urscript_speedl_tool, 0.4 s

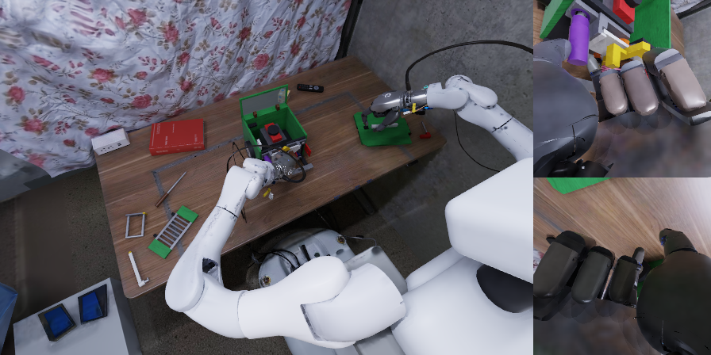R 402 771 686, 0 100 0, 61 0 -80, 28, tips -63 -143 232, -62 -180 230, -25 -142 141, -5 -144 132, 11 -151 128. L 13 844 555, -42 50 76, 90 14 41, 18, tips -67 150 214, -70 182 219, -35 149 126, -22 154 116, -3 163 109. Camera 963, 0 86 51, 100 0 0

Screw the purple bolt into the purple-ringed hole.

speedl(in_tool([0.000, 0.000, -0.001, 0.00, 0.00, 0.00]), a=5) # right
rq_move(173) # right
set_thumb([0.000, 0.000, 0.000]) # right
set_index([0.000, 0.000, 0.000]) # right
set_middle([0.000, 0.000, 0.000]) # right
set_ring([0.000, 0.000, 0.000]) # right
set_little([0.000, 0.000, 0.000]) # right
speedl(in_tool([-0.001, 0.002, 0.014, 0.23, 0.00, 0.39]), a=5) # left
rq_move(255) # left
set_thumb([0.000, 0.000, 0.000]) # left
set_index([0.000, 0.000, 0.000]) # left
set_middle([0.000, 0.000, 0.000]) # left
set_ring([0.000, 0.000, 0.000]) # left
set_little([0.000, 0.000, 0.000]) # left
